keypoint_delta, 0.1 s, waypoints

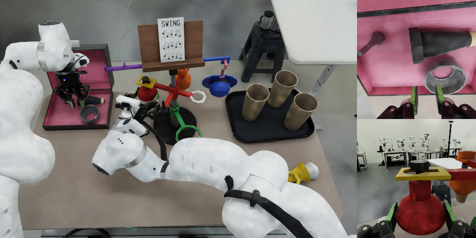R -123 800 633, 38 3 93, 93 -1 -38, 78. L -427 895 646, 0 96 -26, 100 0 3, 33. Camera 982, -1 84 54, 100 1 0

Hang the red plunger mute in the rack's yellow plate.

R508501497536496485462497515 L500499499496501501505501501
